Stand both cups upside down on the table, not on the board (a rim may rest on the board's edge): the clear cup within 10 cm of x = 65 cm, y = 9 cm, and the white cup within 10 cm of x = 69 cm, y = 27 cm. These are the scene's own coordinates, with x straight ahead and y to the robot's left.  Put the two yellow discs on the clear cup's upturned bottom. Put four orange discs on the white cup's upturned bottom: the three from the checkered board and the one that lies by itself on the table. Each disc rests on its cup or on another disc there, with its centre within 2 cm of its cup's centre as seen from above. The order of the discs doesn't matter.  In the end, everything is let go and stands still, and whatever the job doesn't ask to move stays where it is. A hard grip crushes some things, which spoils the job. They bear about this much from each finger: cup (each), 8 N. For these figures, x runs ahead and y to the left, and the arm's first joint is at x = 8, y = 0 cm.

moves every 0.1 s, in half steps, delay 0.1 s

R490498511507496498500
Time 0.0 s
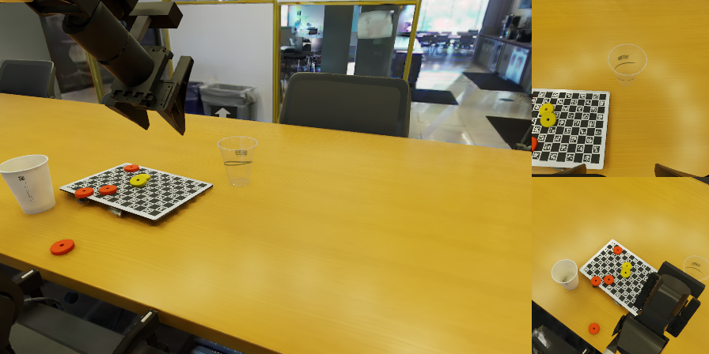C527 R458545376527571566592501461074

R479496522515492495500
R445518536520480492500
R413550544519470494500
R383586544516462497500
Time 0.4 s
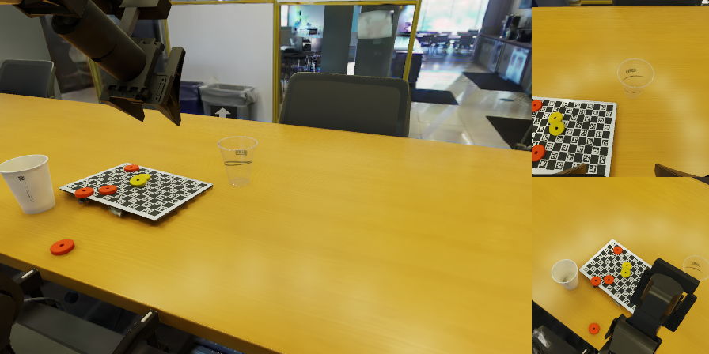C527 R453543380524563574595501468074

R374600545516460497500
R367598541522460497500
R365588540529460497500
R365580534532462500500
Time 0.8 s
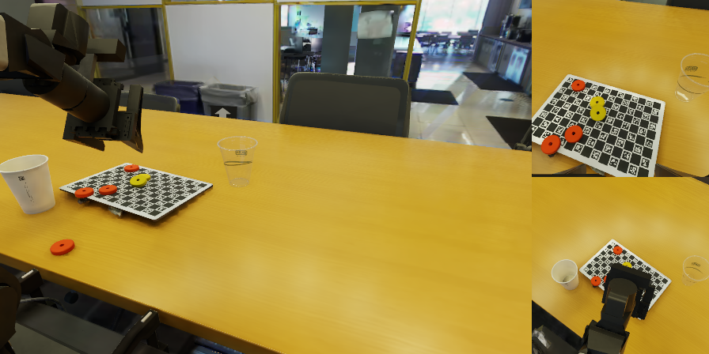C527 R434558384508559580599501490074

R369578529534464501500
R370574520533468503500
R373576511530470504500
R379568500528472505500
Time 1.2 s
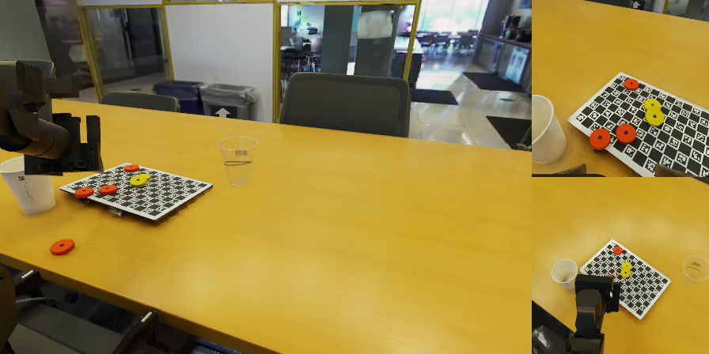C527 R408573387484547587598501518074

R385556496529474508500
R398550490525478509500
R409550481518480508500
R438544478511488506500
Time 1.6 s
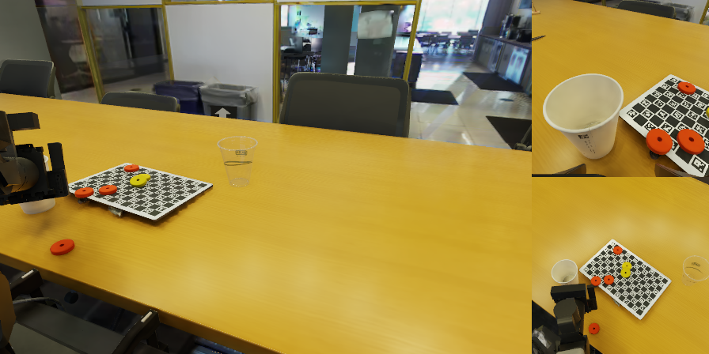C527 R390583385468538587594500535074

R461540478505492504500
R488532481
R504534482496502499500
R511536481493504495500
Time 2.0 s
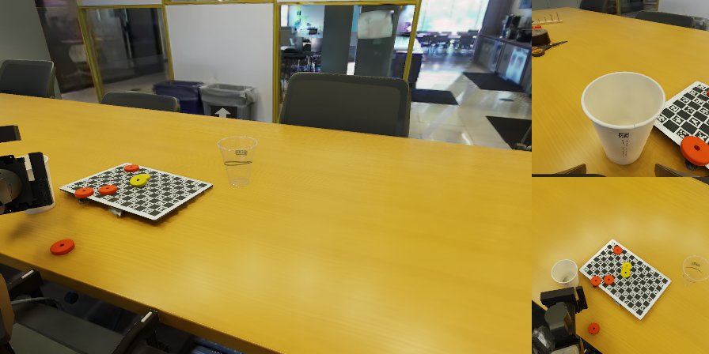C527 R380586384459531586590501543074

R512540479489504494500
R512542477487504493500
R512544477487502493500
R512544477487502493500
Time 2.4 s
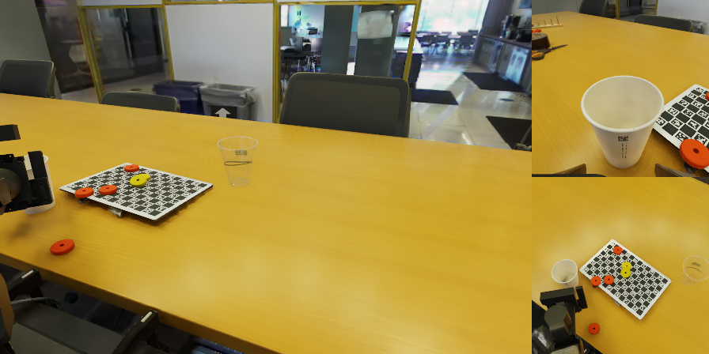C527 R380585385460529587591501542074

R512544477487502493500
R510540478489502494500
R508528484492502497500
R505512493
